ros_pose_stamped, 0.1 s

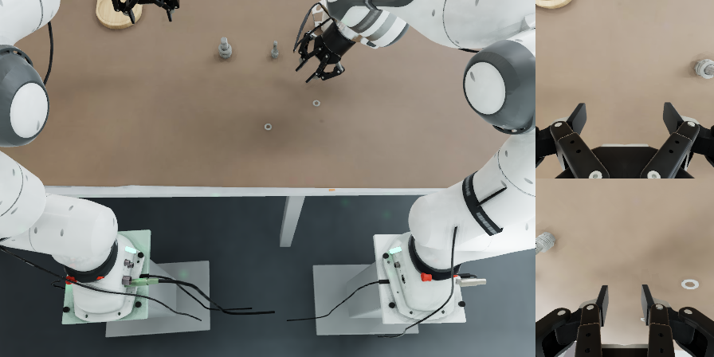R 461 -111 53, -16 54 -83, -69 -66 -30, 38. L 532 275 167, 0 0 -100, 7 -100 0, 87. Camera -219 6 985, 37 -2 -93, 0 -100 2
right_pose: {position: {x: 0.4613, y: -0.1111, z: 0.0528}, orientation: {x: -0.895, y: 0.338, z: 0.175, w: 0.233}}
right_gripper: {position: 0.0377}
left_pose: {position: {x: 0.5322, y: 0.2748, z: 0.1670}, orientation: {x: -0.999, y: -0.037, z: 0.001, w: 0.001}}
left_gripper: {position: 0.0871}

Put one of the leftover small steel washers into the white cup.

right_pose: {position: {x: 0.4494, y: -0.1224, z: 0.0727}, orientation: {x: -0.942, y: 0.257, z: 0.125, w: 0.177}}
left_gripper: {position: 0.0876}
